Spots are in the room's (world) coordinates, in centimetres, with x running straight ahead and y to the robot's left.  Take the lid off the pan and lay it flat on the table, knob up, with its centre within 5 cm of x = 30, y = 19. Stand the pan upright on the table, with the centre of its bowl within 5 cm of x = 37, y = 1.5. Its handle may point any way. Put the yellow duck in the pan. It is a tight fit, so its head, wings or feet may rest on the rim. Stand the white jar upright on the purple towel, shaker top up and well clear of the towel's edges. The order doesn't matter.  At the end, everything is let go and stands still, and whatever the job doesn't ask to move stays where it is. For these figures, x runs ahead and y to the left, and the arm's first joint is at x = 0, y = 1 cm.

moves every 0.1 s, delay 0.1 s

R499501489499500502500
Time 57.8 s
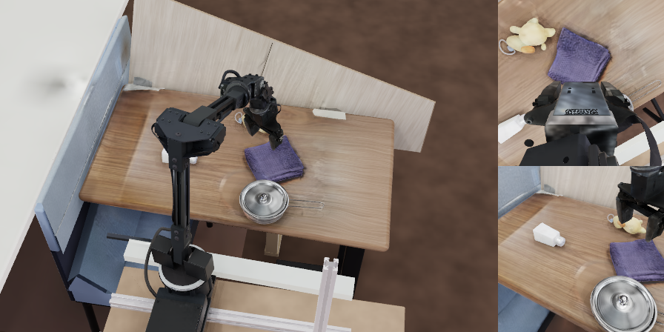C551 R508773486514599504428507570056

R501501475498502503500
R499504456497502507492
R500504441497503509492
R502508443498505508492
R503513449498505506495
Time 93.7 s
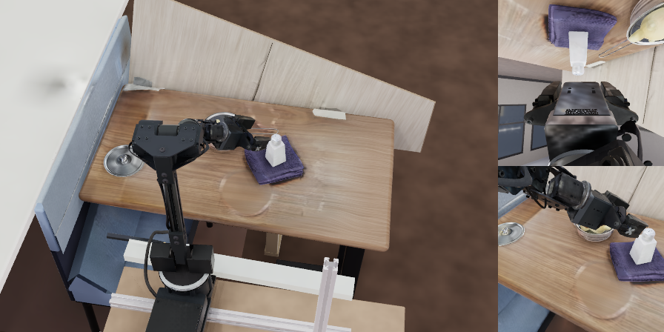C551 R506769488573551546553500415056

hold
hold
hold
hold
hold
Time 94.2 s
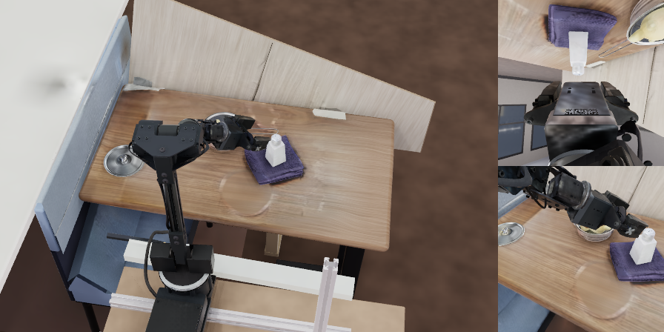C551 R506769488573551546553500415056

done
